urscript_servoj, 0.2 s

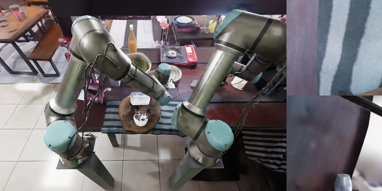R joints 51 -55 109 -144 -90 31, 527 -588 37, 0 0 -100, 94 34 0, 20. L joints 27 -54 106 -140 -88 -155, 385 -122 32, 0 6 -100, -100 -3 0, 1. Camera -265 -13 901, 63 0 -78, -1 -100 0
servoj([0.8868, -0.9644, 1.9041, -2.5063, -1.5736, 0.5401]) # right
rq_move(197) # right
servoj([0.4659, -0.9391, 1.8568, -2.4428, -1.5439, -2.7090]) # left
rq_move(253) # left

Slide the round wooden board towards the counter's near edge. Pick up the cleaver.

servoj([0.8722, -1.0743, 1.8901, -2.3563, -1.5901, 0.5325]) # right
rq_move(255) # right
servoj([0.4517, -0.9838, 1.9441, -2.4845, -1.5448, -2.7231]) # left
rq_move(254) # left
